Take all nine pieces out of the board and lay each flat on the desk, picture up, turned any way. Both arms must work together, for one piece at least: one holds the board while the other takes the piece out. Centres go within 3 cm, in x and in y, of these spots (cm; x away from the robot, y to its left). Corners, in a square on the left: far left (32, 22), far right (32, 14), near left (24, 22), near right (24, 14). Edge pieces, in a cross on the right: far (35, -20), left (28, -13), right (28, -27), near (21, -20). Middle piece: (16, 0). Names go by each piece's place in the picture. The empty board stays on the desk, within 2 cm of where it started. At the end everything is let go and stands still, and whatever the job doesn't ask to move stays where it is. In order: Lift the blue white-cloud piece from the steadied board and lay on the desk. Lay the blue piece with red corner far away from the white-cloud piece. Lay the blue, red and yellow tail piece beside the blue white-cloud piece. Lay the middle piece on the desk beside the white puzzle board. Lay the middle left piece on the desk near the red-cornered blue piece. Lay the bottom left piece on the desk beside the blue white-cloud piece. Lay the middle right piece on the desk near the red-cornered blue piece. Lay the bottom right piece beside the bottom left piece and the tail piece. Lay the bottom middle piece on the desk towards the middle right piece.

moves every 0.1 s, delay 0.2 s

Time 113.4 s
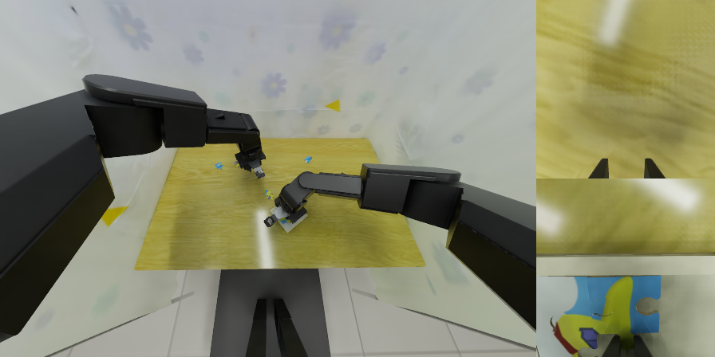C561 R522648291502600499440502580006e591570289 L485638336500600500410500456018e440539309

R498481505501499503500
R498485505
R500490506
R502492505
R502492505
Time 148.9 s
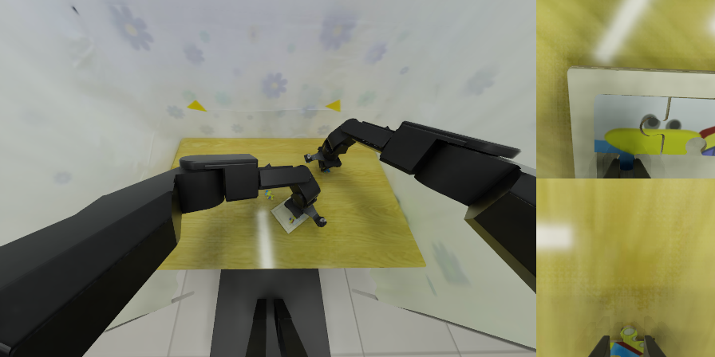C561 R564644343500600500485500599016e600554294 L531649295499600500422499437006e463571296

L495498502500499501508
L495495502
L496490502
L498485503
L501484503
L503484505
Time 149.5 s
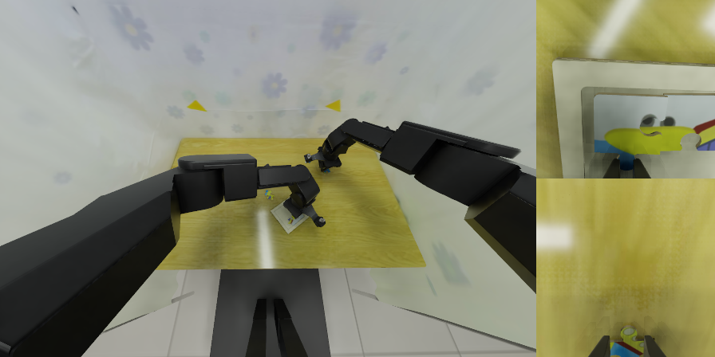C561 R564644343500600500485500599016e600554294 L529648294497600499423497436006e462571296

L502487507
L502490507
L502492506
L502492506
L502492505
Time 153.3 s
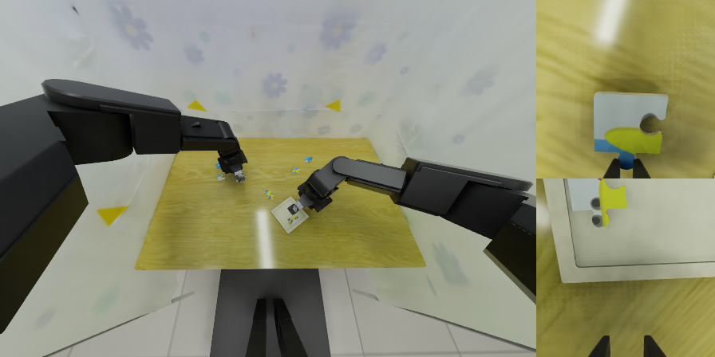C561 R540638298499600503442497582016e608564281 L468643336502600500410502457006e428539306

R487511482498496501500 L495518498
R490510488499497501500 L496516495
R492511492 L496513497
R491512490 L495512498
R493510491 L496511497e502511498
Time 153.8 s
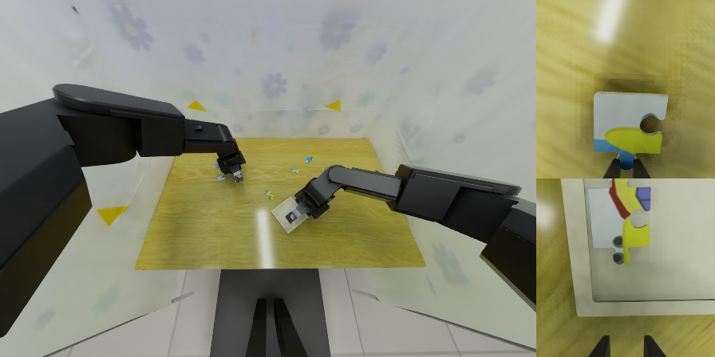C561 R538641294499600503440497580016e607567280 L466646337502600501410502456006e429541306

R494510492 L497510496e501510498
R495511493 L500508496
R494513492 L499505499
R494513492 L499504500
R497512494 L499504500
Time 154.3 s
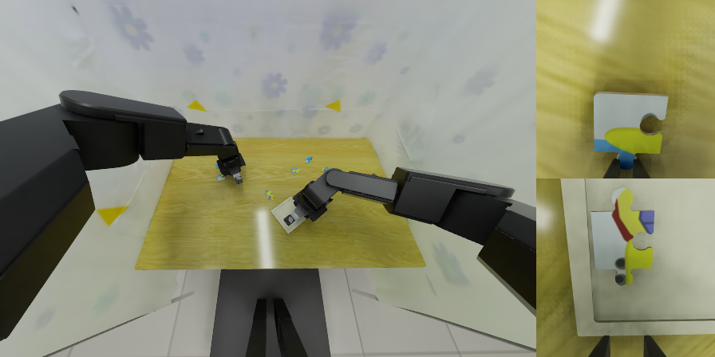C561 R536643292498600503439496579016e606568280 L465648336500600500410500457006e429543305

R498510495 L499504500
R499508496 L500504499
R498508495 L501503499
R498508495 L501502499
R498508495 L501502499
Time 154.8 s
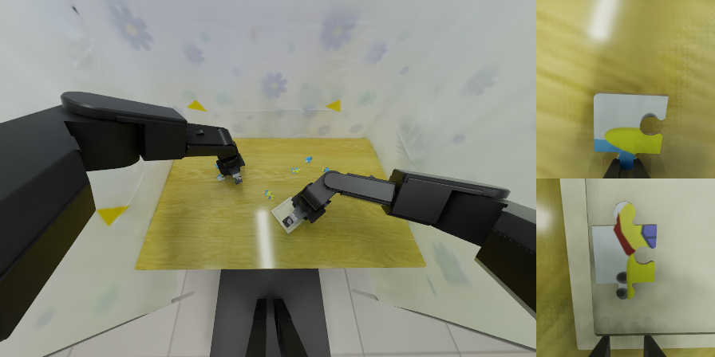C561 R535644291498600503439496579016e606569280 L464649337499600500410500456006e429543305

R499506497
R500504499
R500502500
hold
hold
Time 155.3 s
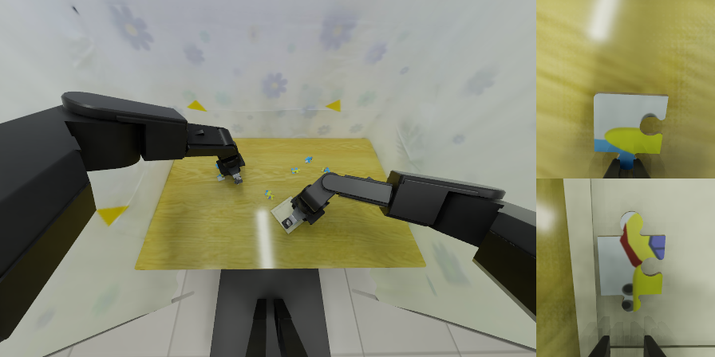C561 R535646290499600502439497579016e605570280 L464649337499600500410499456006e429543305

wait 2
R498503499 L501501499500500500514
R496504498 L501501499500500500512
R495505497 L499499499500500500507
R495505498 L498497499
R496506499 L498491499
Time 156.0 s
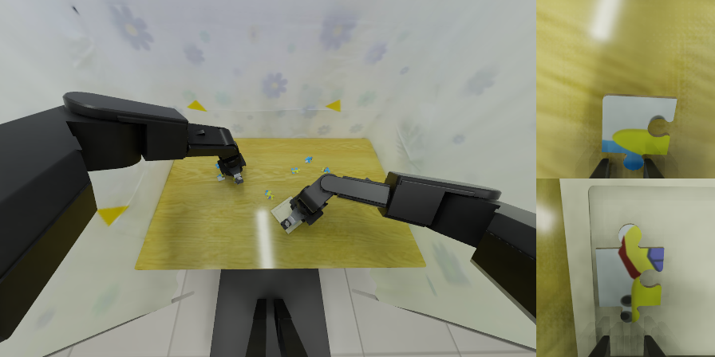C561 R534646290498600502439497579016e604571280 L465649337500600501410500457017e429543305

R496506499 L500485500
R498505499 L501479501500500499513
R499505499 L501475505501500499513
R501504500 L501477506502500499507
R501504500 L500482504501500499514
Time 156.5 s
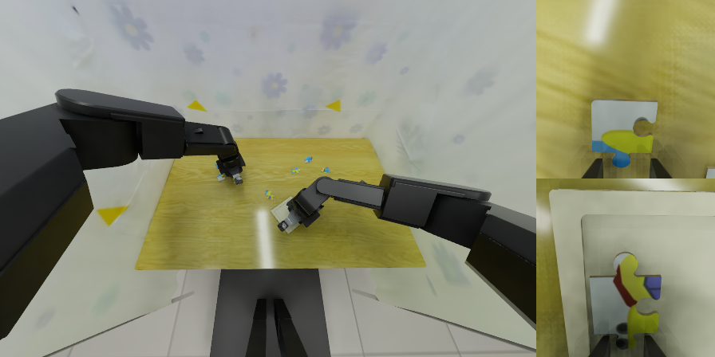C561 R532649289499600502438497579016e602573280 L465646335498600499410498457026e428542305

R501503500 L500485501500500499513
R501503500 L500485503501500499507
R501503500 L500485504
R501503500 L500488503
R501503500 L500488503
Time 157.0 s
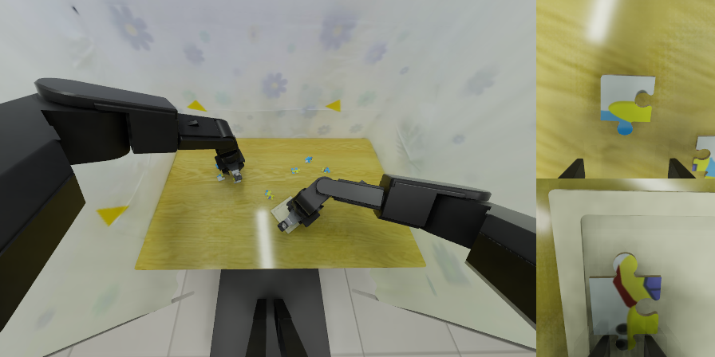C561 R532649289498600502438497579017e602573280 L465640335499600499410498457042e426538305

R501503500 L500487503
R501503500 L500487504
R501503500 L499490504
R501503500 L499493503
R501503500 L499493502
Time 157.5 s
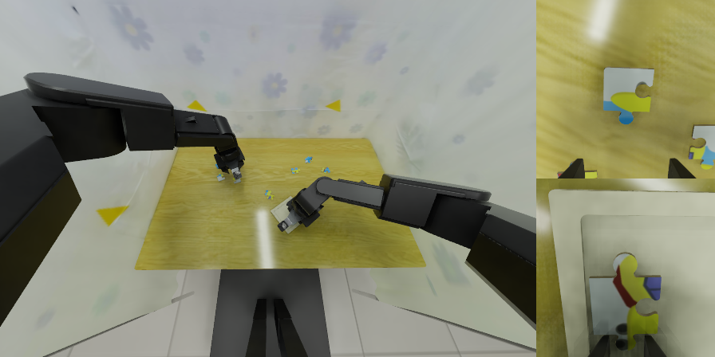C561 R532649289498600502438497579017e602573280 L465638335499600499410499457042e425536305

R501503500 L499493503
R501503500 L499494503
R501503500 L499495503
R501503500 L500498501
R501503500
R501503500
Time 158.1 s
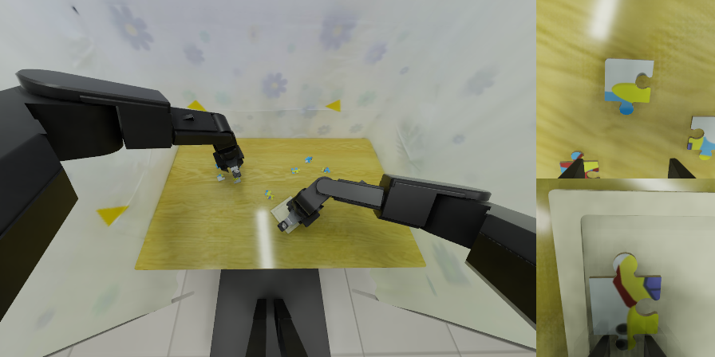C561 R531649289498600502438497579017e602573280 L465636336499600500410499457042e424535305

R501503500
R501503500499500499489
R501503500499500499489
R500503502
R500502504
R500500505
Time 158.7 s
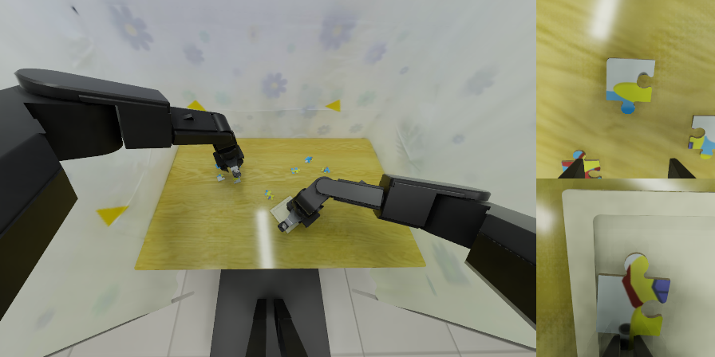C561 R532649289499600502438498578006e602573280 L465636336499600500410499457042e424535305

R500498506
R500496506
R500494504
R500489505
R499484506
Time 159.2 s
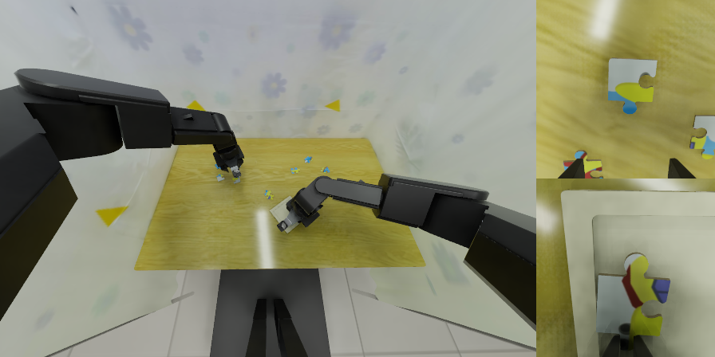C561 R531649288499600501438499579006e601573280 L465636336499600500410499457042e424535305

R499483507
R498483505502499502500
R499487504
R499491505
R501493506
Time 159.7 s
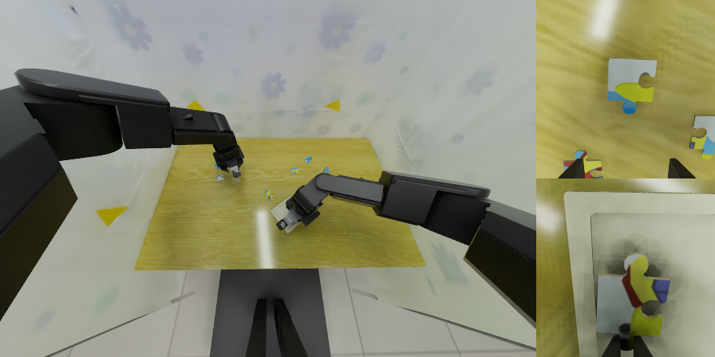C561 R531645288500600500438500579006e601572281 L465636336499600500410499457042e424535305

R501493505
R501493505
R501493505
R502495505
R502497503
hold
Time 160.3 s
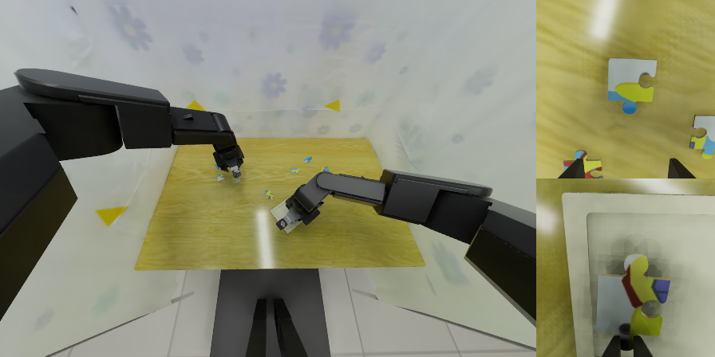C561 R530643289499600501438499579006e602571281 L465636336499600500410499457042e424535305

hold
hold
hold
R504499506
R508497510
R515496521501503500500
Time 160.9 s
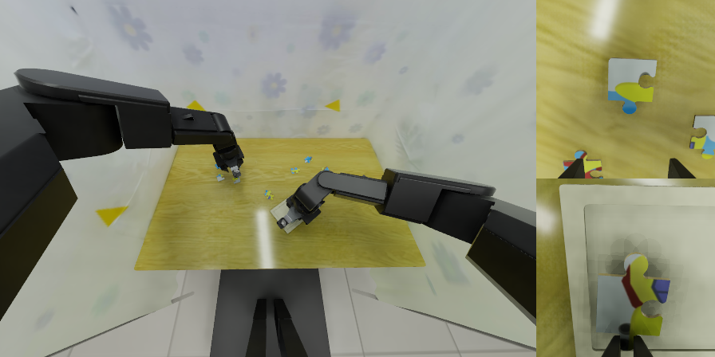C561 R531643290499600501438498578006e602570282 L465636336499600500410499457042e424535305

R521497528501506499500
R526501533500511498500
R527504534500514497500
R527506533499515497500
R526507532499515498500
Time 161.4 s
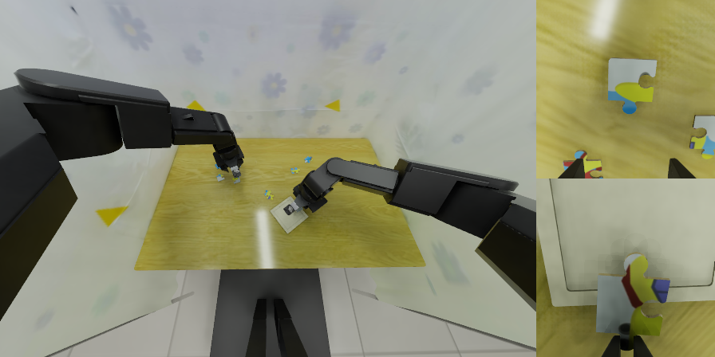C561 R537639300497600501444497583006e606565283 L465636336499600500410499457042e424535305

R528507533500516498500
R529507532499516498500
R528507531499516498500
R527507532500516498500
R519506520500510498500
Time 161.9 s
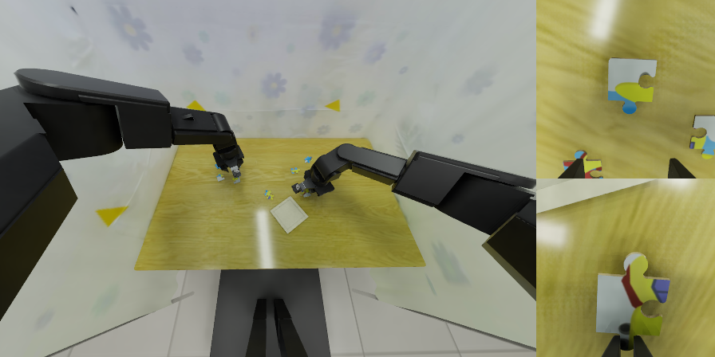C561 R549641315498600501467499594006e609561283 L465636336499600500410499457042e424535305

R518509517499509498500
R516510516499509499500
R516510518499509498500
R510507513499506499500
R506511507500504499500
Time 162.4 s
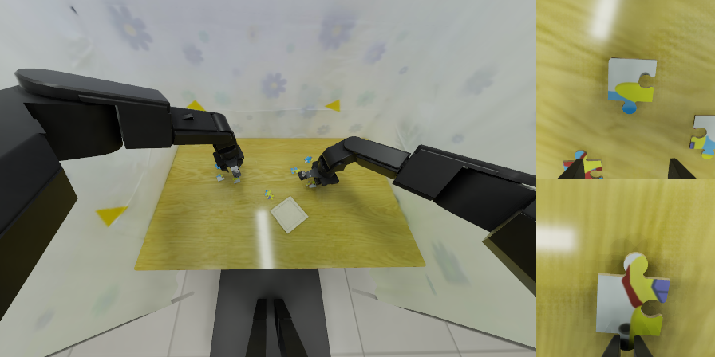C561 R557643324500600500482499598006e610560283 L465636336499600500410499457042e424535305

R501513503
R499515500
R498515500
R498516498
R499514497
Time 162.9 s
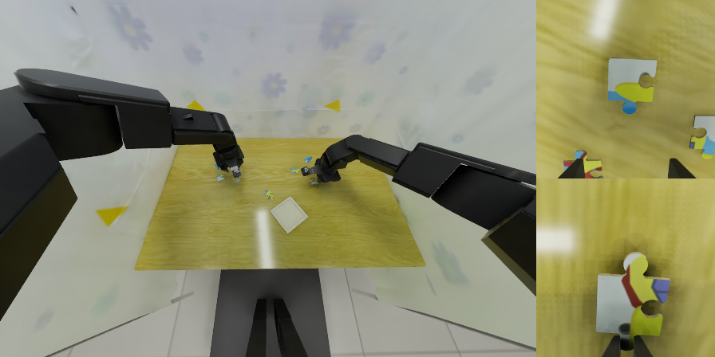C561 R559644327499600502485498599006e609560284 L465636336499600500410499457042e424535305

R499515495
R498517494
R498516493
R499514493497500499500
R499511494
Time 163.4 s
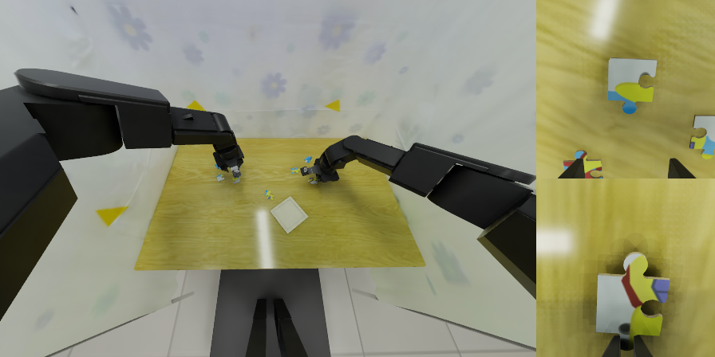C561 R559646328499600503486497599006e608561285 L465636336499600500410499457042e424535305

R499510495e495509498
R497510495e495509498
R496510495
R499507496
R501503499
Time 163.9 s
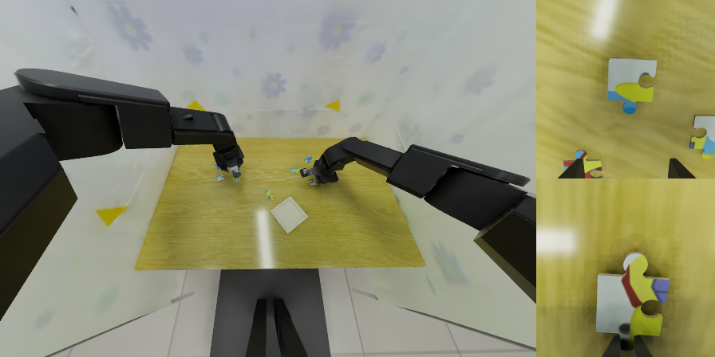C561 R559648327499600501486499599006e607562284 L465636336499600500410499457042e424535305

R501503499
R500503498
R499502498
R499502499
R499502499
R499502499
R499502499500500500512
R499502498500500500512
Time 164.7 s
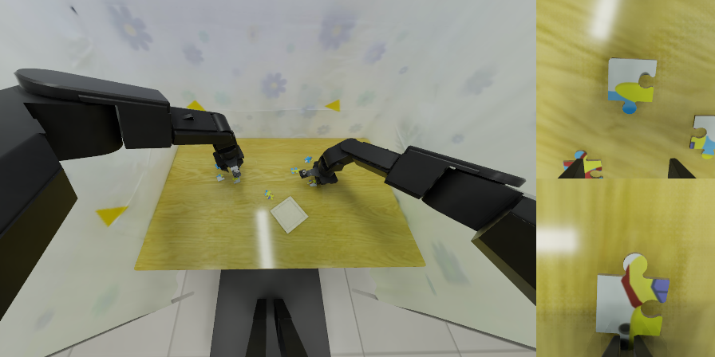C561 R559649327500600500486500599006e607563284 L465636336499600500410499457042e424535305

R500502498500500500508
R501501498
R501501497
R500501497
R501499498
R501497498
R500491498
R498485499
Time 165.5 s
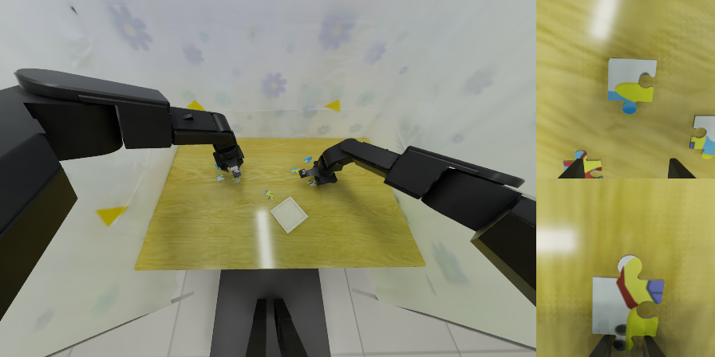C561 R558649327500600501486499599016e607563284 L465636336499600500410499457042e424535305

R499477504501499501513
R503472508502500500513
R504471511503501500519
R501469513504500501514
R501473513504500501510
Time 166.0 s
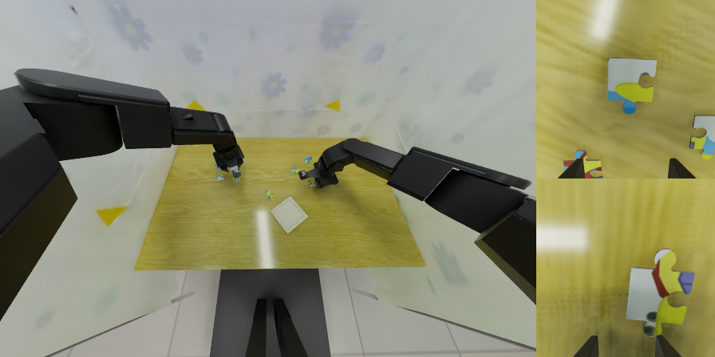C561 R557644323501600496486504599034e608562283 L465636336499600500410499457042e424535305

R501477512504500501500
R502483511503500501500
R502485511503500501500
R503487512503501501500
R503488511503501501500
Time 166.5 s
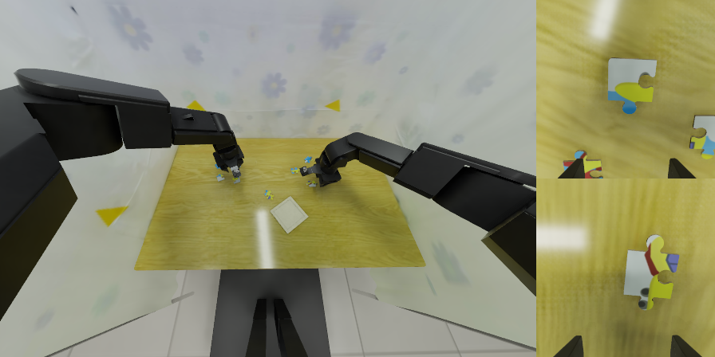C561 R557640323501600497485503599043e610560283 L465636336499600500410499457042e424535305

R503488511503501500500
R503488511503501500500
R502491509
R501496504
R500499501
hold
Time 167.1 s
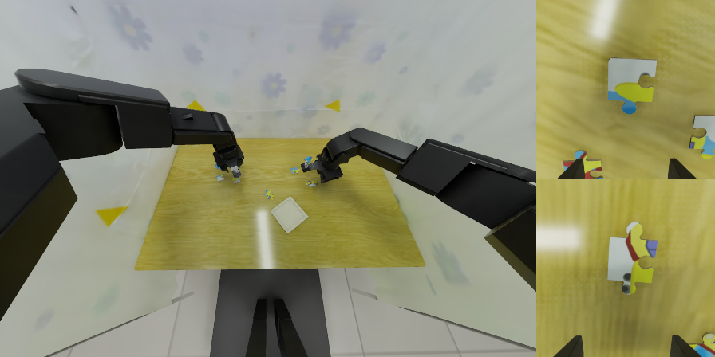C561 R558637326501600500486501599043e611558284 L465636336499600500410499457042e424535305

hold
hold
hold
hold
hold
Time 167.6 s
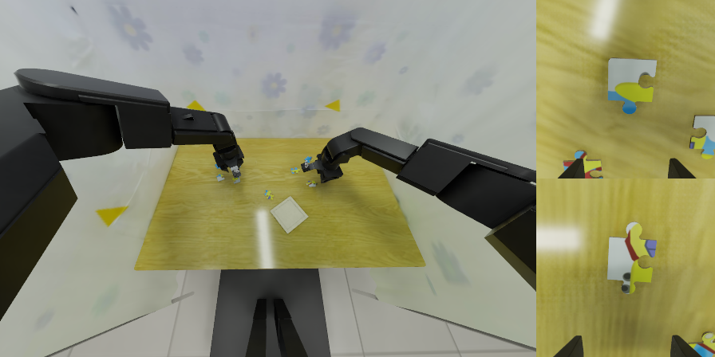C561 R558636326500600500486500599043e611558284 L465636336499600500410499457042e424535305

hold
hold
hold
hold
hold
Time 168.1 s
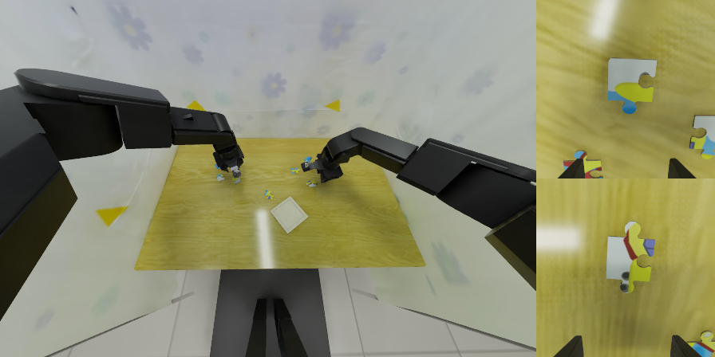C561 R558636326500600500486500599043e611558284 L465636336499600500410499457042e424535305

hold
hold
hold
hold
hold
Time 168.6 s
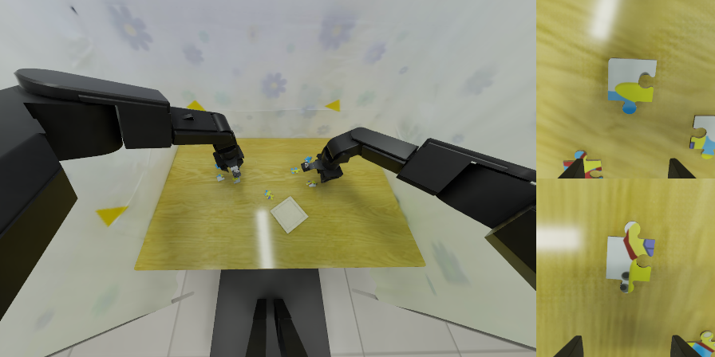C561 R558636326500600500486500599043e611558284 L465636336499600500410499457042e424535305

done
